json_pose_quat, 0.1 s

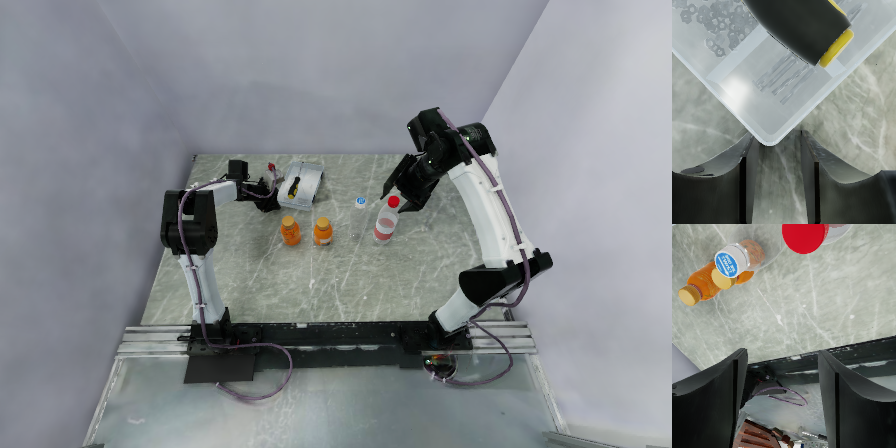R 281 -159 300, 31 17 -94, -52 -79 -32, 49. L 480 203 19, 38 -66 -64, -85 -52 3, 28. Camera -124 8 855, 52 -3 -85, -2 -100 2
{"right": {"position": [0.281, -0.159, 0.300], "rotation": [0.131, -0.939, 0.292, -0.122], "gripper": 0.049}, "left": {"position": [0.480, 0.203, 0.019], "rotation": [0.219, 0.794, -0.437, 0.361], "gripper": 0.028}}

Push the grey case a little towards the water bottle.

{"right": {"rotation": [0.131, -0.940, 0.292, -0.121], "gripper": 0.050}, "left": {"position": [0.493, 0.194, 0.019], "rotation": [0.200, 0.807, -0.418, 0.367], "gripper": 0.029}}
